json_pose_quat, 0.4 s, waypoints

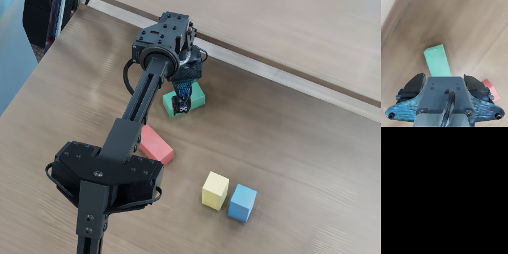R 425 91 65, 0 -1 -100, -80 -60 0, 53. Camera 10 -139 851, 41 21 -89, 45 -90 0
{"arm": {"position": [0.425, 0.091, 0.065], "rotation": [0.002, 0.894, -0.447, 0.003], "gripper": 0.053}}

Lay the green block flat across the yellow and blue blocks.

{"arm": {"position": [0.441, 0.088, 0.056], "rotation": [0.004, 0.949, -0.316, -0.004]}}
